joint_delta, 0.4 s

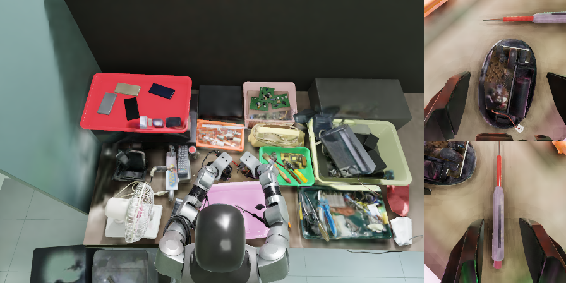R joints -62 -21 20 52 -6 29 51, 384 -110 25, 35 42 -84, 77 -64 0, 29. L joints -61 2 -17 39 5 55 -26, 376 -12 26, 41 -40 -82, -68 -73 2, 72. Camera -29 35 1148, 43 0 -90, 5 -100 2

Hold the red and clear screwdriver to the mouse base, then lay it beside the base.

R639382435153555632561501 L619583491112499689450501
